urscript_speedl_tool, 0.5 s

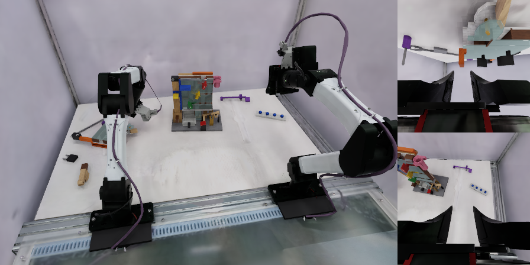R 292 456 823, -20 44 88, 98 0 22, 54. L -370 623 919, -48 87 12, -23 1 -97, 42. Camera 727, 0 63 77, 100 0 0

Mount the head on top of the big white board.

speedl(in_tool([0.000, 0.000, 0.000, 0.00, 0.00, 0.00]), a=5) # right
rq_move(102) # right
speedl(in_tool([0.003, 0.002, 0.028, 0.00, 0.00, 0.00]), a=5) # left
rq_move(135) # left
